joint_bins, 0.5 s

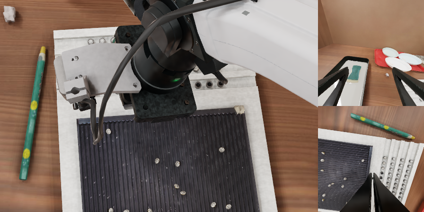R joints 38 104 67 -47 -14 -66, 243 -9 53, -7 25 -96, 97 24 0, 5. L joints 5 2 1 -5 3 -5, 243 265 178, 100 5 -9, 6 -99 11, 95. Camera 4 8 730, 33 -7 -94, 1 -100 7

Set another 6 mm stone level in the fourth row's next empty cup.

129 142 141 124 142 126 3 128 128 128 128 128 128 255
